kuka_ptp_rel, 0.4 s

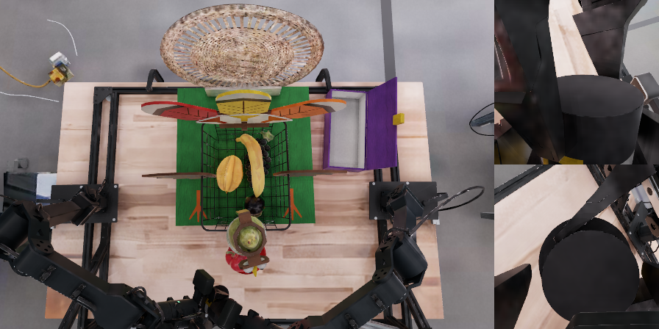R joints 37 128 120 -44 34 -27, -262 48 201, 13 74 -66, 56 49 66, 77. L joints -40 99 76 -24 -22 -11, -256 62 191, -14 -73 -67, -94 30 -13, 61. Camera -2 -3 920, 13 -1 -99, 0 -100 1

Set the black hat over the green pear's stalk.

R: PTP_REL {A1 2.53, A2 -4.03, A3 -1.15, A4 -4.46, A5 1.63, A6 2.40}
R: GRIP(78.3)
L: GRIP(20.1)
